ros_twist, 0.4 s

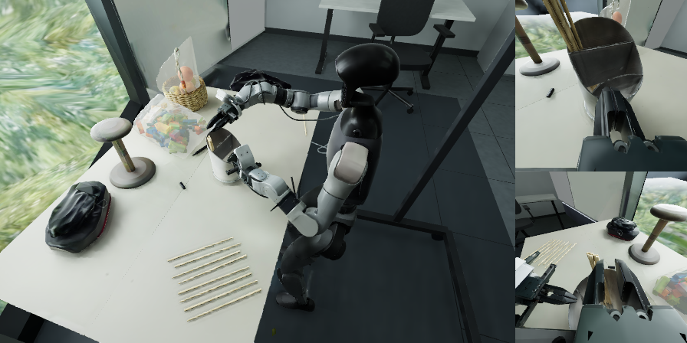R 433 25 217, 48 83 -29, 87 -50 2, 14. L 357 41 117, 76 -60 -23, -62 -79 1, 0. Camera 77 655 757, 21 -66 -72, -95 -30 0

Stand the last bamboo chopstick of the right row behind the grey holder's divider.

right_twist: {linear: {x: -0.065, y: -0.156, z: 0.022}, angular: {x: -0.59, y: 0.09, z: -0.05}}
right_gripper: {position: 0.014}
left_twist: {linear: {x: 0.000, y: 0.000, z: -0.001}, angular: {x: 0.00, y: 0.00, z: 0.00}}
left_gripper: {position: 0.000}
